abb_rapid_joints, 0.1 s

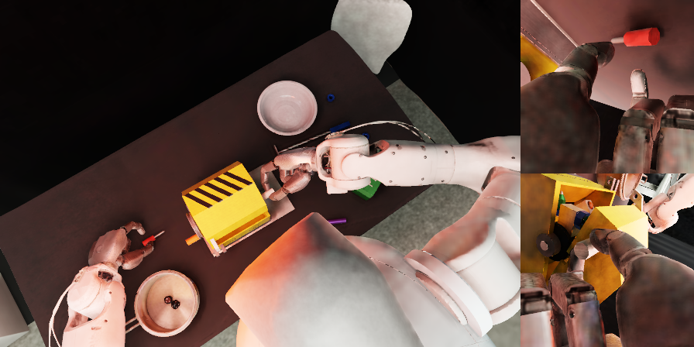R joints 23 -63 52 128 -63 7 -36, 328 -93 177, -19 75 -64, -84 21 49, 14, tips -48 -82 193, -46 -104 195, -28 -77 96, -8 -81 89, 10 -88 81. L joints 51 -64 20 87 -94 7 4, 456 226 41, -6 -46 -89, 99 6 -10, 28, tips -52 74 195, -51 111 195, -29 79 95, -10 81 92, 9 87 81. Camera 188 45 1038, 22 -17 -96, -61 -79 0
T_ROB_R: MoveAbsJ [22.8,-62.9,51.8,128.1,-63.1,6.9,-36.2], vmax, fine, tool0;
T_ROB_R: g_MoveTo 13.9;
T_ROB_R: Set_thumb [-48.3,-81.8,193.5];
T_ROB_R: Set_index [-46.5,-103.6,194.6];
T_ROB_R: Set_middle [-28.1,-76.6,96.2];
T_ROB_R: Set_ring [-7.9,-81.0,89.3];
T_ROB_R: Set_little [9.6,-88.3,80.6];
T_ROB_L: MoveAbsJ [51.2,-63.5,20.1,86.5,-94.3,6.7,3.9], vmax, fine, tool0;
T_ROB_L: g_MoveTo 28.1;
T_ROB_L: Set_thumb [-52.4,74.3,195.0];
T_ROB_L: Set_index [-50.8,110.5,194.7];
T_ROB_L: Set_middle [-28.7,78.6,95.1];
T_ROB_L: Set_ring [-9.7,80.8,91.5];
T_ROB_L: Set_little [8.7,87.4,81.5];

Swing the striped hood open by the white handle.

T_ROB_R: MoveAbsJ [24.5,-62.8,52.6,127.8,-61.2,8.4,-37.4], vmax, fine, tool0;
T_ROB_R: g_MoveTo 0.0;
T_ROB_R: Set_index [-46.4,-103.5,194.6];
T_ROB_L: g_MoveTo 30.0;
T_ROB_L: Set_thumb [-52.3,74.6,194.9];
T_ROB_L: Set_index [-50.7,110.4,194.6];
